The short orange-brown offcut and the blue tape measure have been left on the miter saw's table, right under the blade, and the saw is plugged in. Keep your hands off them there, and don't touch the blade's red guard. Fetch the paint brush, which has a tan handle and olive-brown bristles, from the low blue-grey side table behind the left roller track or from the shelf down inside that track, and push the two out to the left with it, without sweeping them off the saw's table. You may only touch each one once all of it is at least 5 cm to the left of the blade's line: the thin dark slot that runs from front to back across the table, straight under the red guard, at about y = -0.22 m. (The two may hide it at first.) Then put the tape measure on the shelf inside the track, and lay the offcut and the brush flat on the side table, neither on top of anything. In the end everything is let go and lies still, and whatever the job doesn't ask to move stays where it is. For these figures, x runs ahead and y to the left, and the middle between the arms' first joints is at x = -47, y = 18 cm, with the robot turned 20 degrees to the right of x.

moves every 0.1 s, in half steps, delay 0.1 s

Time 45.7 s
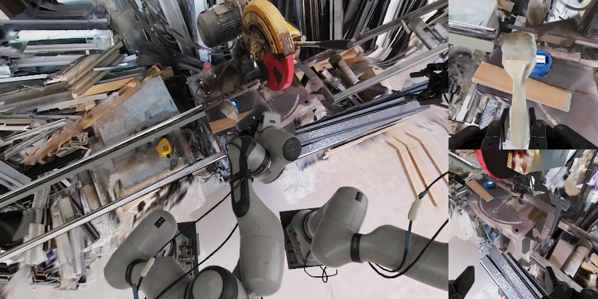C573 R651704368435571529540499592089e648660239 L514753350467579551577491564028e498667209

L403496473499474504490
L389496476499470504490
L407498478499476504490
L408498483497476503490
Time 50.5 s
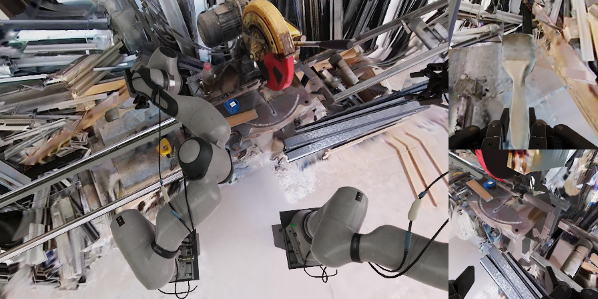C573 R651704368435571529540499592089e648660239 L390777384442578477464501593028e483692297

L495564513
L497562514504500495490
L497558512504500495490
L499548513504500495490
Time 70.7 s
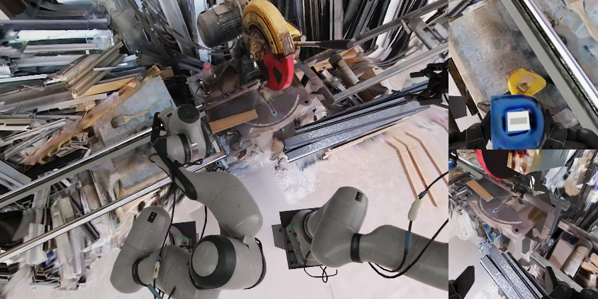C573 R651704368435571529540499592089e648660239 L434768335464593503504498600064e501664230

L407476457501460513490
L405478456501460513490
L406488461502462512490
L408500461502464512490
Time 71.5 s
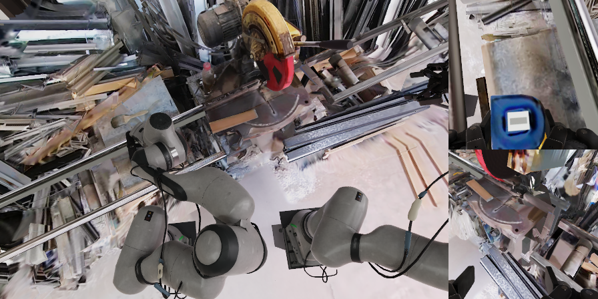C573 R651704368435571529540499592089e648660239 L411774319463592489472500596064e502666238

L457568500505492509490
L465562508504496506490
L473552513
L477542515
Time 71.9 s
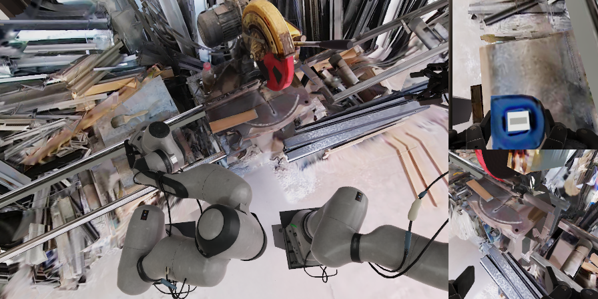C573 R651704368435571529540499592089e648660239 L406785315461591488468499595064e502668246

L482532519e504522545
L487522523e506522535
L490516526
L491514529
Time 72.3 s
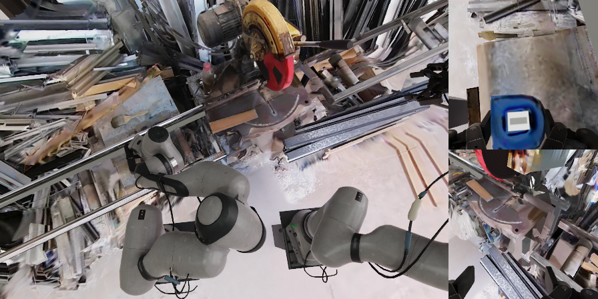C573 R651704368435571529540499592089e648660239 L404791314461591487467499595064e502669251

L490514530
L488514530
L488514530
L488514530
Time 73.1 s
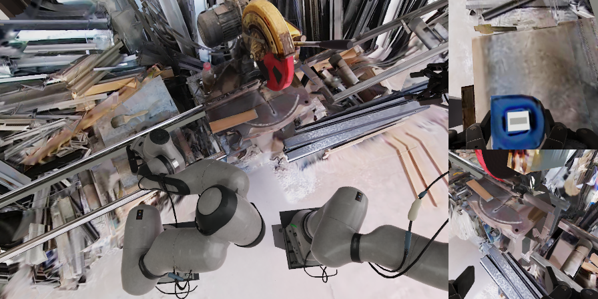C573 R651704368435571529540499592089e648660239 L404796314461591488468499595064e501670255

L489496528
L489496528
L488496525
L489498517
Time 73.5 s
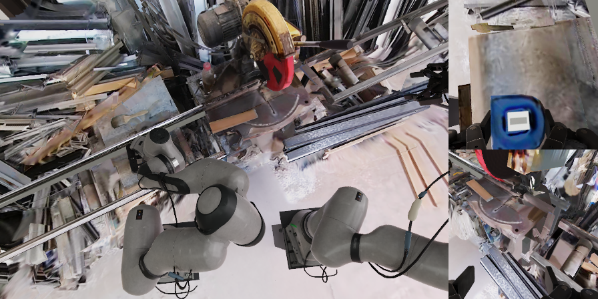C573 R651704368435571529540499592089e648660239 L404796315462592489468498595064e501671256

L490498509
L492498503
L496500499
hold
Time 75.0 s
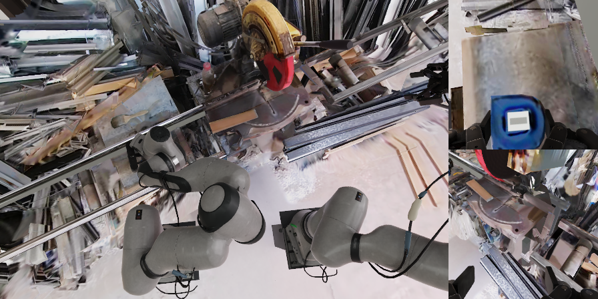C573 R651704368435571529540499592089e648660239 L403796317460591489468497595064e502673257

hold
hold
hold
hold
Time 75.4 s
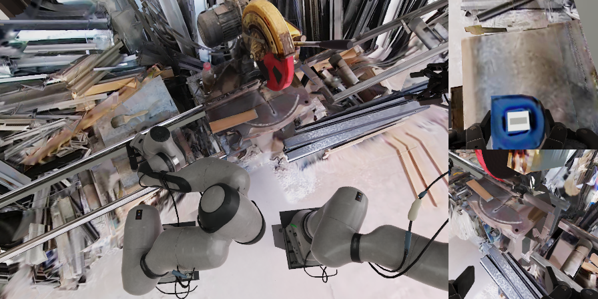C573 R651704368435571529540499592089e648660239 L403795317460591489468497595064e502673257

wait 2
L499500497500498500522
L499500497500498500522
L499500497500498500522
L499500497500498500516
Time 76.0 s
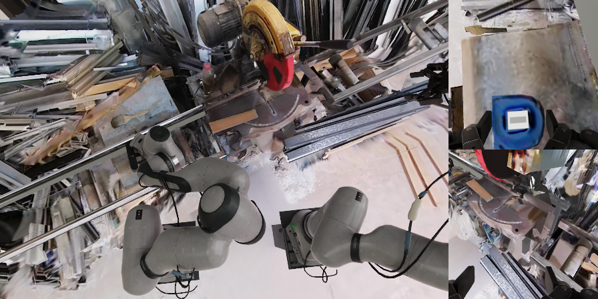C573 R651704368435571529540499592089e648660239 L403795318460591489468497595074e502673257

L501502496500500500507
L501502496
L501502496
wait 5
L504458501
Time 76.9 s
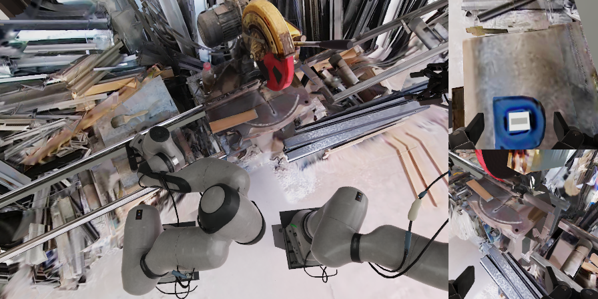C573 R651704368435571529540499592089e648660239 L403795317460591489468497595086e502673256

L506412502
L515372506
L523354507
L548366515499500497500
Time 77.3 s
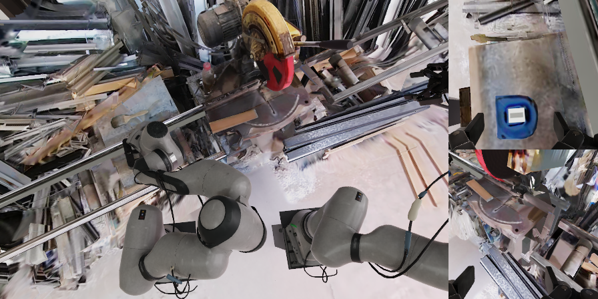C573 R651704368435571529540499592089e648660239 L404784319461591490468496595086e503670248

L566378524499500497500
L573410533499500497500
L574434540499500497500
L571452543498500499500
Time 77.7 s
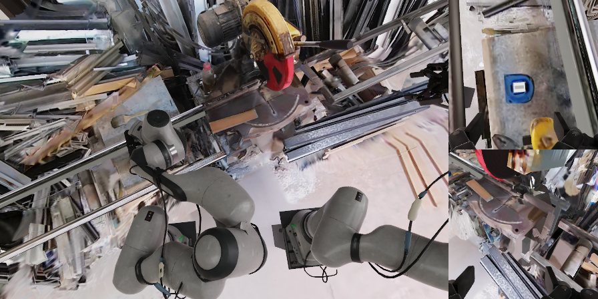C573 R651704368435571529540499592089e648660239 L416769322467594492468497595086e502666235

L569462544499498497500
L568468546499498497500
L570470547501500496500
L547474534
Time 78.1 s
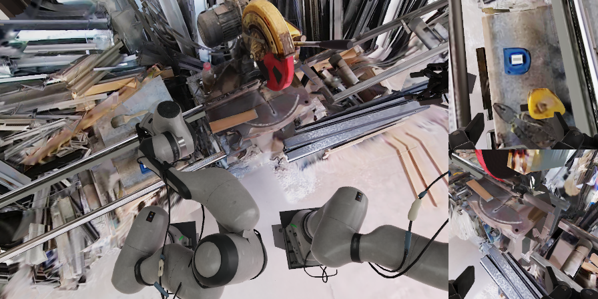C573 R651704368435571529540499592089e648660239 L429765328471596492468498595086e502665232

L553478536501500498495
L561482537500498494495
L574482547501498492500
L558486538500500494500
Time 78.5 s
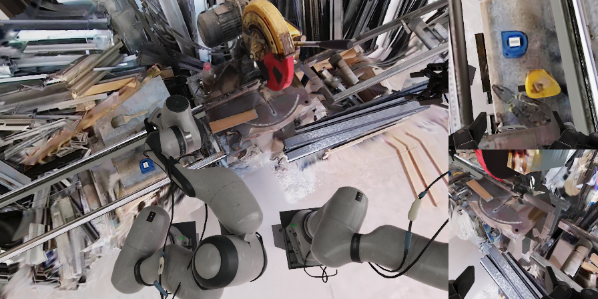C573 R651704368435571529540499592089e648660239 L438763333474596493468498595081e501665231

L564490540501500492500
L569492542502498490500
L582492549503498488500
L561492541502498490500
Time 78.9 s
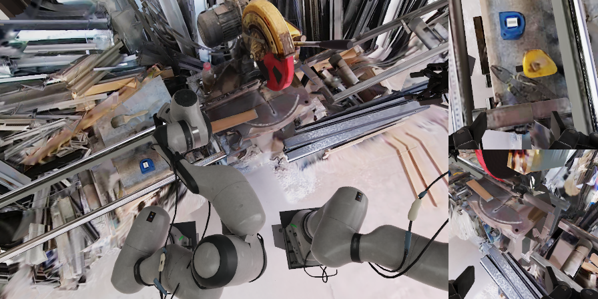C573 R651704368435571529540499592089e648660239 L448762337478597494469498595081e501665231

L565492543502500490500
L568492546501498487500
L578490552501498487500
L558492544500498489500
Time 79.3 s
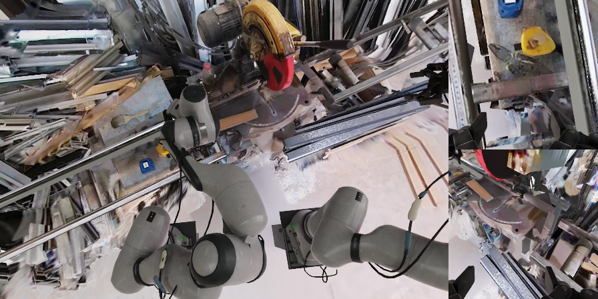C573 R651704368435571529540499592089e648660239 L458762341482598496469498595081e501664232

L560490550500498489500
L564490551501498487500
L576490558501498487500
L556492548500500489500
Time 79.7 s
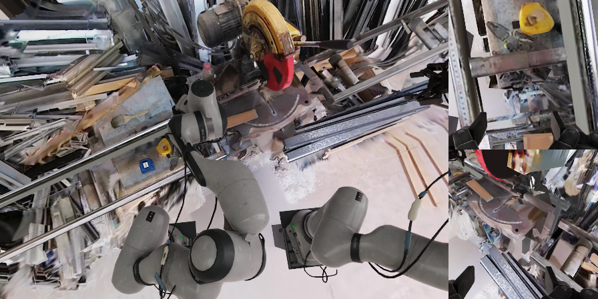C573 R651704368435571529540499592089e648660239 L469761346487599497469499595081e500663234

L560490550500500489495
L566490552501498487495
L579488557501498487500
L585490562501498487500
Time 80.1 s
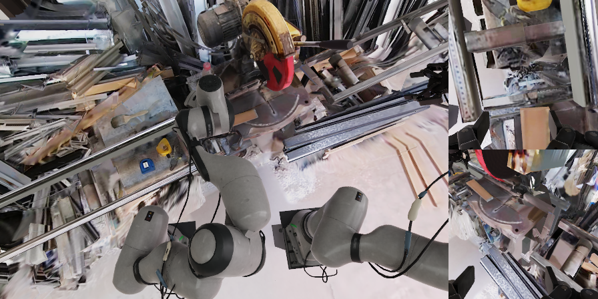C573 R651704368435571529540499592089e648660239 L479760351492600498469499595076e500663237

L586492564500500489500
L581494562502500490500
L557494553500498494500
L546496546
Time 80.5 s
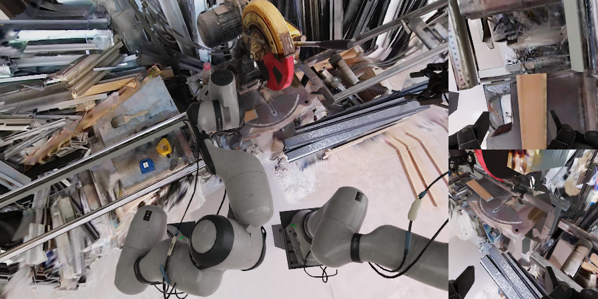C573 R651704368435571529540499592089e648660239 L492760357497600500470499595076e500664240

L539498543
L534500544
L531502542
L523502539
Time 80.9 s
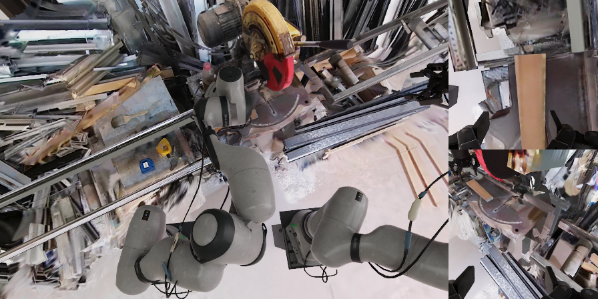C573 R651704368435571529540499592089e648660239 L499760360499600500469500595076e500664243

L516502536
L511500537
L508500535
L508502535
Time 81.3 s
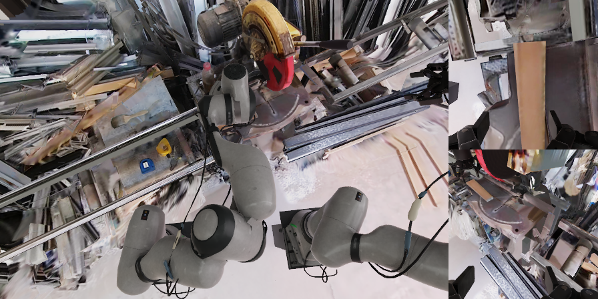C573 R651704368435571529540499592089e648660239 L503761362500600499469501595076e500665245

L508502535
L502502533
L496502531
L491502529
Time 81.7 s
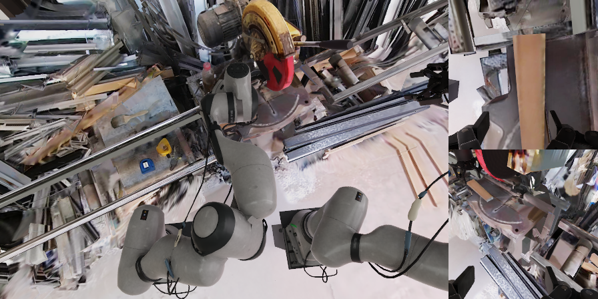C573 R651704368435571529540499592089e648660239 L506761363500600499469501595076e501666246

L489502528
L490502524
L493502517
L499500508
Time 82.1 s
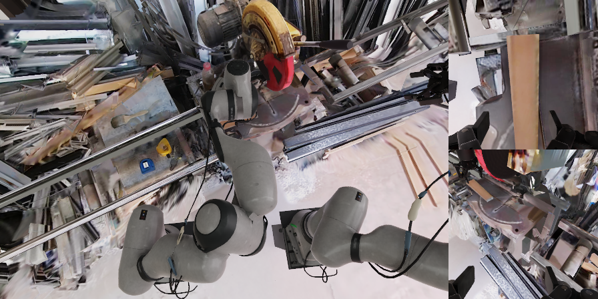C573 R651704368435571529540499592089e648660239 L505761365499600499468500595076e501667248

hold
hold
L501496496
L500496496
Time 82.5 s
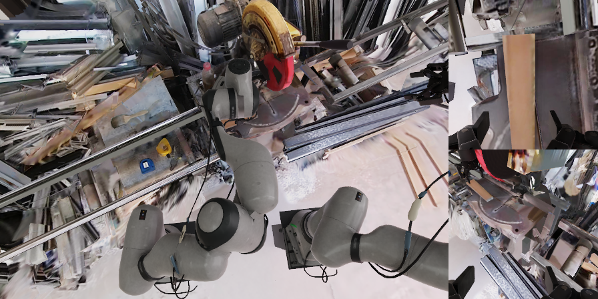C573 R651704368435571529540500592089e648660239 L505762366498600499468500595076e502669249

L500498496
L500498496
L500498496
L500498496
L500498496
L500498496
L500498496
L500498496
L500498496
L500498496
L499498497
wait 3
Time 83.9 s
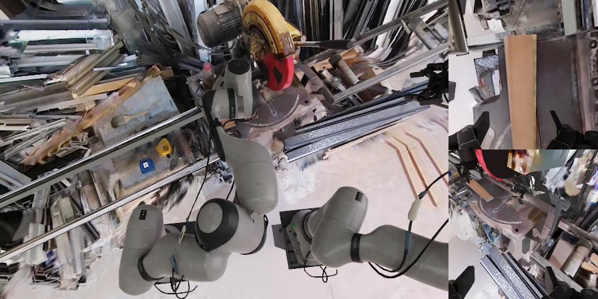C573 R651704368435571529540500592089e648660239 L505761366498600499468500595076e502668249

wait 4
L499524502
L499544502501500498500
L499546502
L497554503
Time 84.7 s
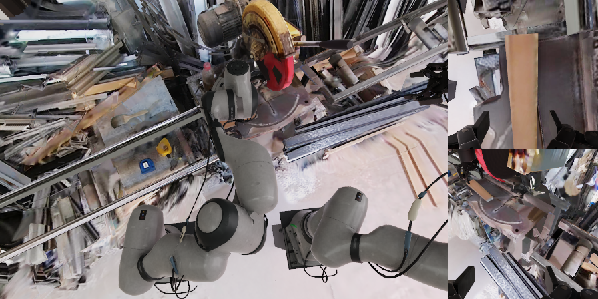C573 R651704368435571529540500592089e648660239 L505763365499600499468501595076e502668249

L495552507
L496550511
L495542513
L494538515
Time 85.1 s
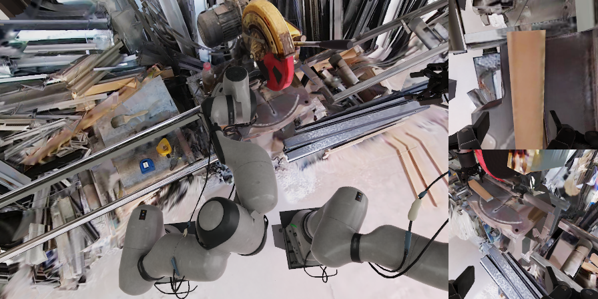C573 R651704368435571529540500592089e648660239 L505769364501600499468502595076e502669249

L493536517
L493536517
L492536516
L492536516
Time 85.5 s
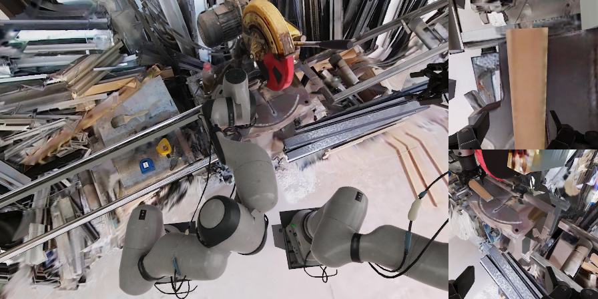C573 R651704368435571529540500592089e648660239 L505772364501600499468502595076e503670250

L492536516
L493530517
L493526517
L493520517
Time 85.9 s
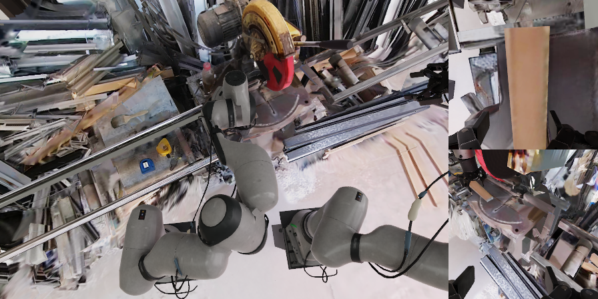C573 R651704368435571529540500592089e648660239 L505775364501600499468502595076e503671250

L493518517
L493516517
L493516517
L494516515
L499510513
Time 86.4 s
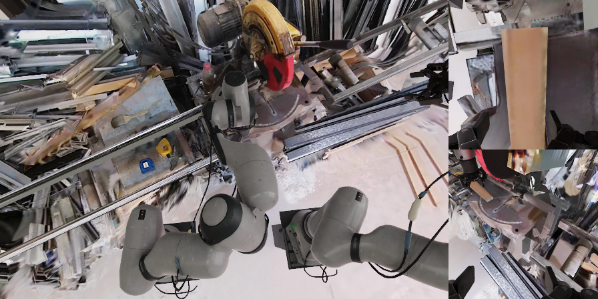C573 R651704368435571529540500592089e648660239 L504776364501600499468501595076e504672251

L503504510
L505500509
L505498504
L503496499
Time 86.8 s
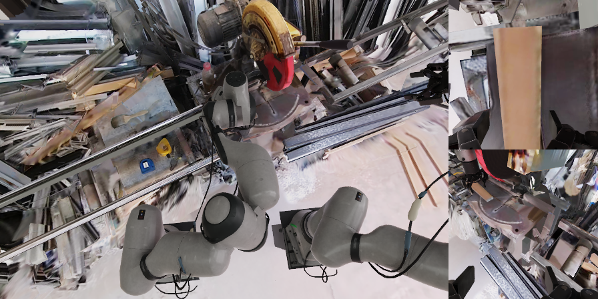C573 R651704368435571529540500592089e648660239 L504778366499600500468500595076e504674252

L501496496
L500498496
L500498496
L500498496
L501498496
L501498496
L501498496
L501498496
L501498496
L501498496
L501498498
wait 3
L501496498500498500460
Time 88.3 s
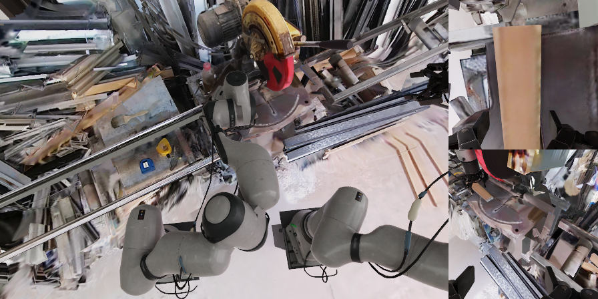C573 R651704368435571529540500592089e648660239 L504778366499600499468500595076e504674252

L501496498500498500460
L501498498500500500460
L501498498500500500460
L499498497500500500460
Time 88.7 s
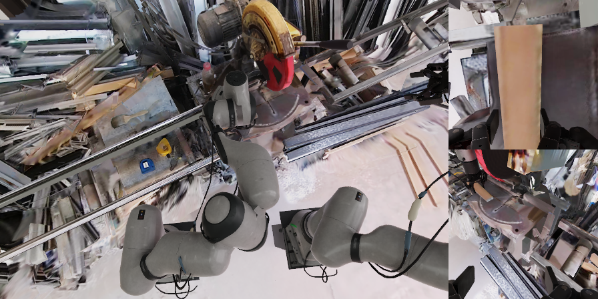C573 R651704368435571529540500592089e648660239 L505777366499600499467500595051e504674252

L499500497500500500460
L498500499499500502460
L498500499499500502460
hold
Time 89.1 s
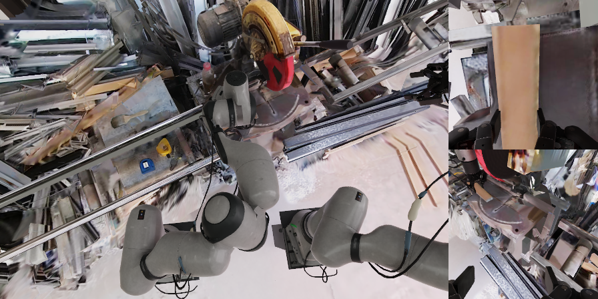C573 R651704368435571529540500592089e648660239 L505777366500600499467501594047e504674252

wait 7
L496452499
L493404497
L468374505502506501490
L448364507501512496490
L427406510500518496490
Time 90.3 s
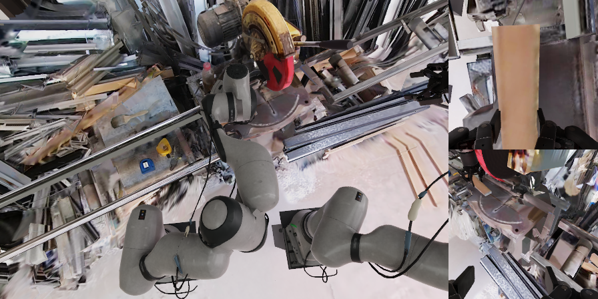C573 R651704368435571529540500592089e648660239 L501765367496600500468499595047e503671250

L414450511498524493490
L409486511498526495490
L429506506498522495490
L429510511499522497490
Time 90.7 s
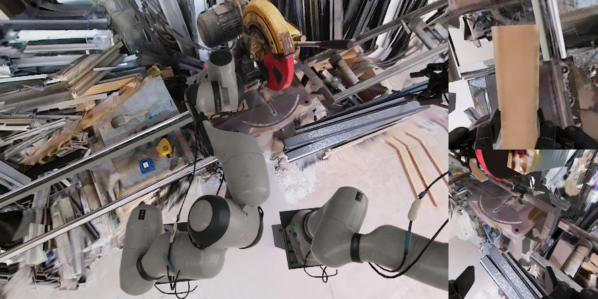C573 R651704368435571529540500592089e648660239 L489755370498600499476500597047e498664252

L425508516501526498490e484490524
L417506521501528496490
L431506518503522497490
L427504521503524497490
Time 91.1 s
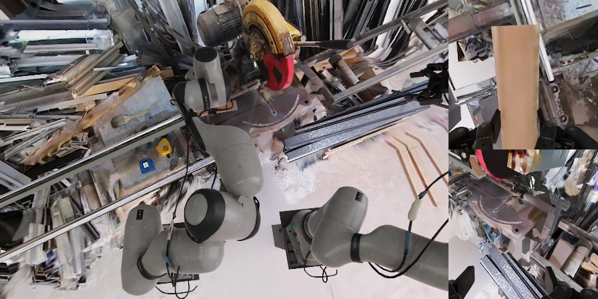C573 R651704368435571529540500592089e648660239 L478756372498600498486502599047e496663256

L424504524503528497490
L416504527503532497490
L433506523503526497490
L431508527504530495490
